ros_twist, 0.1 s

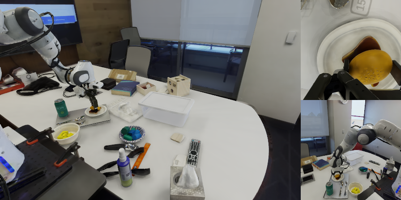R 592 258 45, 0 0 -100, 43 90 0, 69. Camera -45 -646 659, 73 49 -48, 54 -84 -3

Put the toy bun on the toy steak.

twist: {linear: {x: 0.012, y: 0.005, z: -0.012}, angular: {x: 0.00, y: 0.00, z: 0.00}}
gripper: {position: 0.050}
